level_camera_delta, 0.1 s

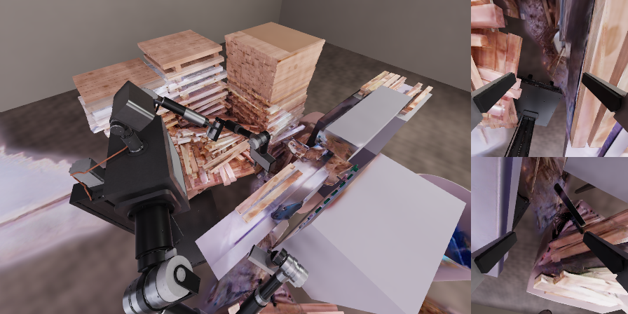R 112 875 60, -6 100 -2, 86 5 -50, 82. L 147 858 548, 4 100 2, 64 -1 -77, 82. Camera 930, 0 80 60, 100 0 0

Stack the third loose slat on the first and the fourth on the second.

R500500500500500500500 L465514558500499502500
